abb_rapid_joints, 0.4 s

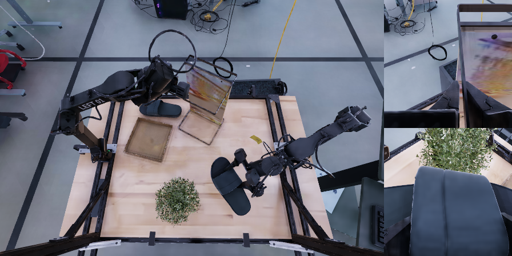R joints 29 64 46 -19 11 -17, -134 -138 214, -20 79 -58, 81 47 36, 66. L joints 14 97 111 -56 -40 -30, 200 75 387, 75 -42 -51, -49 -87 1, 2. Camera -251 4 931, 41 1 -91, 1 -100 -1
T_ROB_R: MoveAbsJ [28.7,64.2,46.2,-19.0,11.3,-17.3], vmax, fine, tool0;
T_ROB_R: g_MoveTo 66.0;
T_ROB_L: MoveAbsJ [14.1,96.6,110.8,-56.3,-39.5,-30.0], vmax, fine, tool0;
T_ROB_L: g_MoveTo 2.1;

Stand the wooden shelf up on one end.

T_ROB_R: g_MoveTo 28.3;
T_ROB_L: MoveAbsJ [15.4,99.0,114.5,-58.5,-37.8,-29.9], vmax, fine, tool0;
T_ROB_L: g_MoveTo 0.0;
